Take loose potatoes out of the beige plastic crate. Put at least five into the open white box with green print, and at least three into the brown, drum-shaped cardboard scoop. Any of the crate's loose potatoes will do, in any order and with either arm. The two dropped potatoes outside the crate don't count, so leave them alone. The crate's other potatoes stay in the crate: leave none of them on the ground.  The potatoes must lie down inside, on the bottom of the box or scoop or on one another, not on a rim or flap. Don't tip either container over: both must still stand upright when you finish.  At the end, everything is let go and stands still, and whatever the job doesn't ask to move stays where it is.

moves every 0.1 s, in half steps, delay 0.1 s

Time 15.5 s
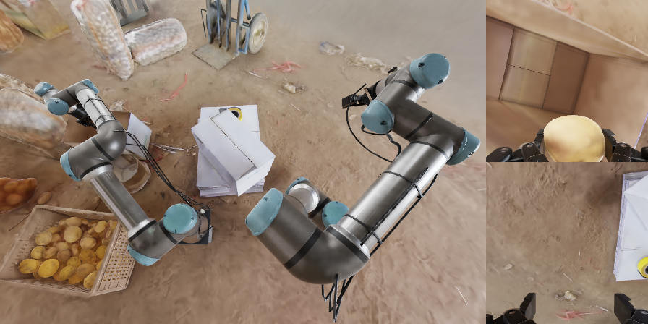C564 R612653382500588547400500501087 L289749436527596503595473517065

L475770511498488500490
L482714505498490500490
L490770492498486500490
L494708490500490500490
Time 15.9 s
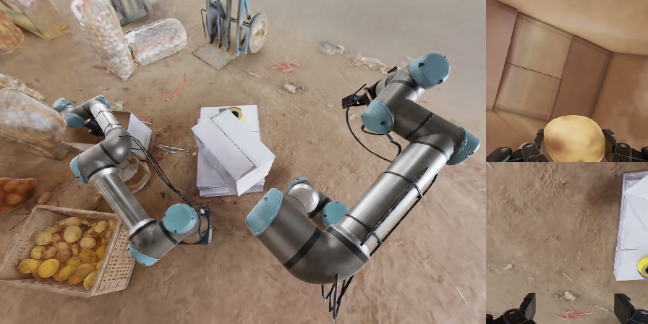C564 R612653382500588547400500501087 L286780437527596503594473522065

L501772478500486500490
L503712480500490500490
L509700476498490498490
L509638480498494498490
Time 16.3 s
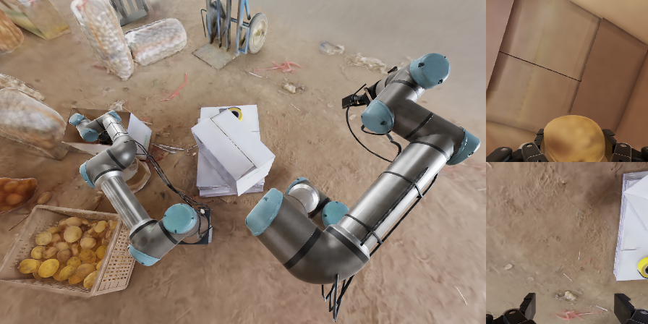C564 R612653382500588547400500501087 L286805436527596505593473526065

L505588486
L502548490
L500526494
L500514496
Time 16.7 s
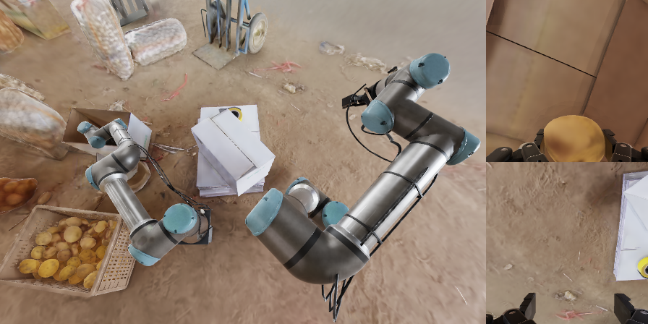C564 R612653382500588547400500501087 L287818434527596505592473528065

L500508496
L500504496
hold
hold
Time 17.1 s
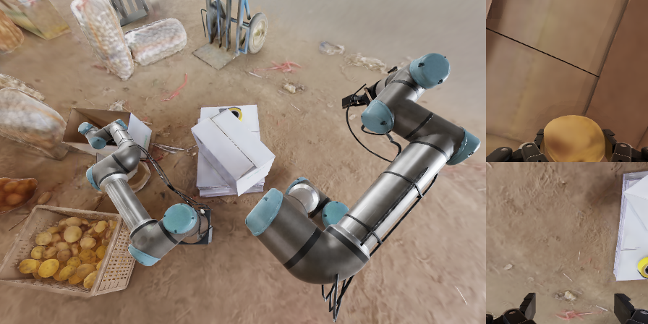C564 R612653382500588547400500501087 L287820434527596505592473528065

hold
hold
L500496502
L498494504
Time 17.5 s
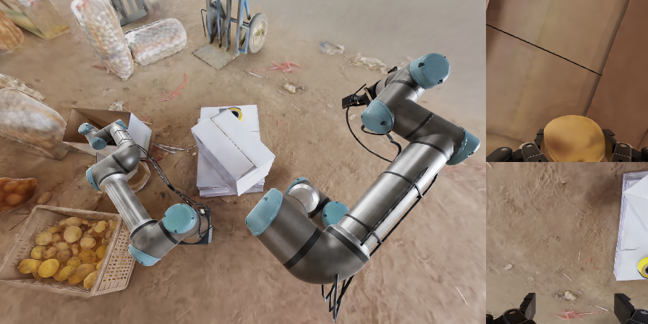C564 R612653382500588547400500501087 L287820433527596504592472528065

L498494504
L498496504500500502514
L498496502500500502514
L498498502500500500514
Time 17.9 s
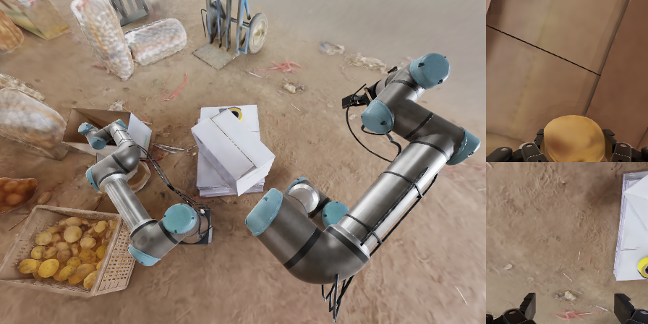C564 R612653382500588547400500501087 L287820434527596504592473528065

L500500500500500500514
L502502500500500500513
L502504500
L502506498
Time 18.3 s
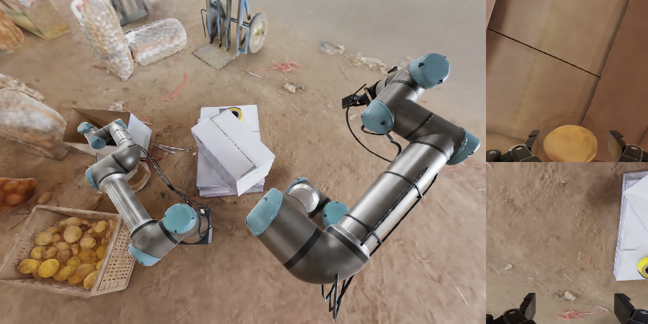C564 R612653382500588547400500501087 L287819434527596505592473528079

L502504498
hold
hold
hold
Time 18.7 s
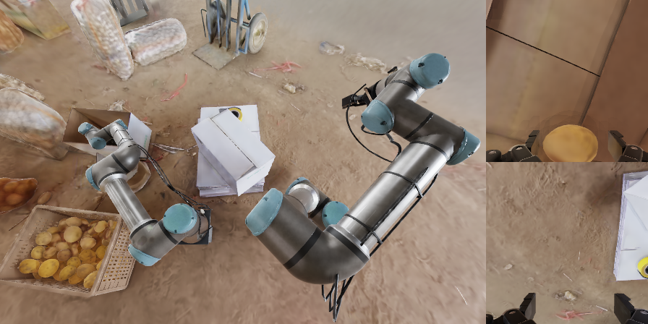C564 R612653382500588547400500501087 L287820434527596504592473528079

hold
L498468500
L496438500
L494396500
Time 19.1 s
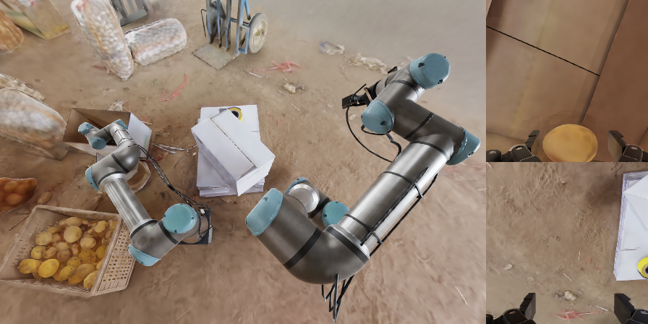C564 R612653382500588547400500501087 L287819434527596505592473528079

L494362498
L494340498
L492326496
L492318496
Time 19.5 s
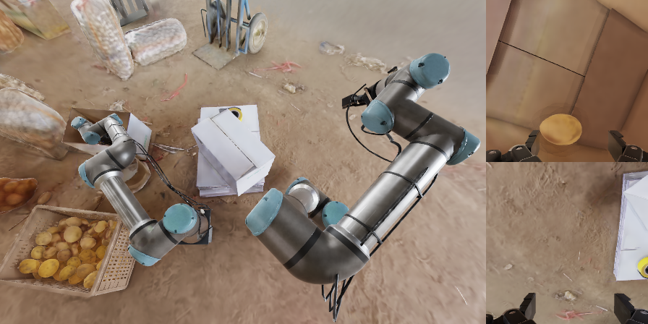C564 R612653382500588547400500501087 L287804434527596505592473528079

L494360496
L494358496
L494356490
L493342486
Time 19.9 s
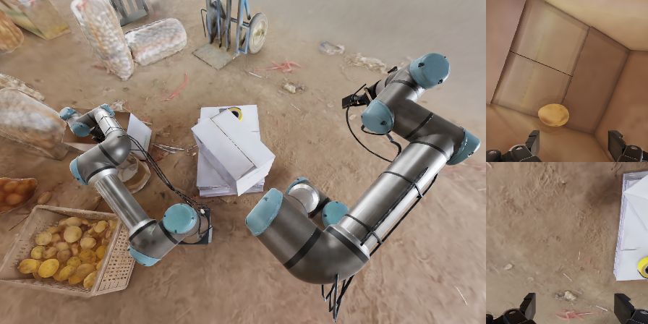C564 R612653382500588547400500501087 L286783434527596505592473528079

L492332468
L492328450
L494334424
L495342404
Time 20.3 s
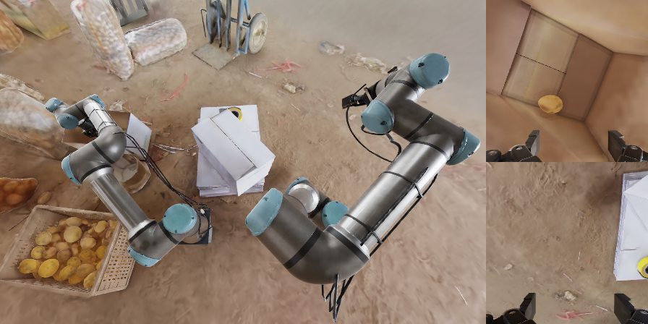C564 R612653382500588547400500501087 L285765431527596505592473528079

L498384420
L498390410
L499394400
L498388384
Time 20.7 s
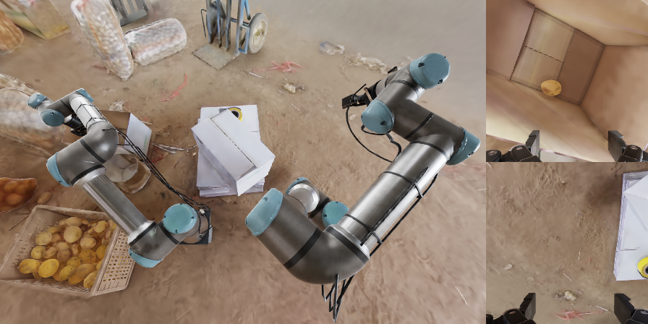C564 R612653382500588547400500501087 L285748420527596505592473528079

L500384370
L499384360
L501412390
L501412388
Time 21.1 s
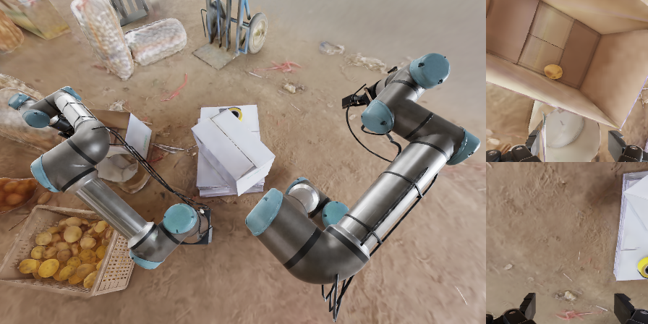C564 R612653382500588547400500501087 L284734404527596505592473528079

L501422396
L501424396
L500442420
L499462444
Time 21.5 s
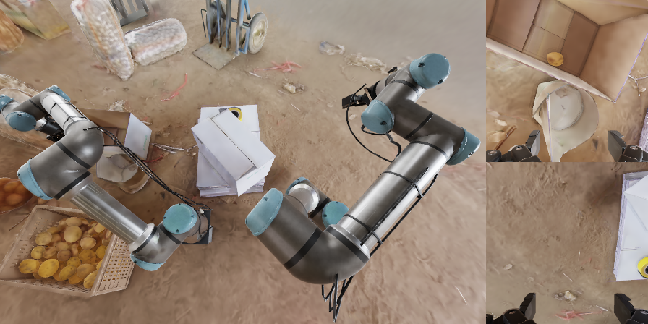C564 R612653382500588547400500501087 L285726394527596505592473528079

L500478468
L499490482
L500496490
L500498494
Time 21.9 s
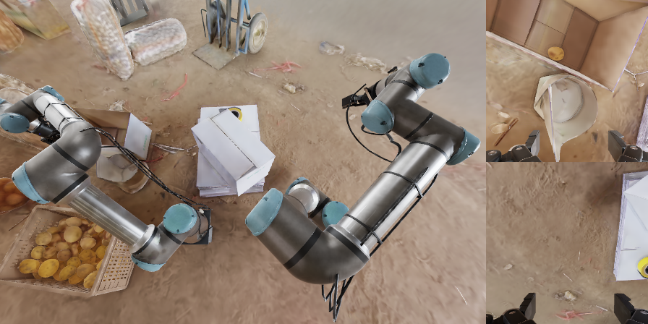C564 R612653382500588547400500501087 L285722389527596505592473528079

hold
hold
hold
L500502504
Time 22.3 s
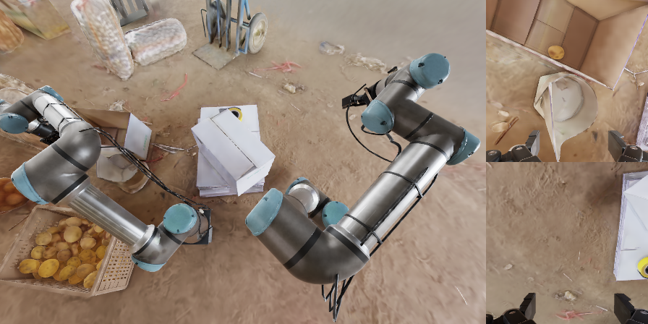C564 R612653382500588547400500501087 L285722388527596505592473528079

L500502504
L500502504
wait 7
L493504488
L474518459502504502500
L448540414504508506500
L419568356507512512500
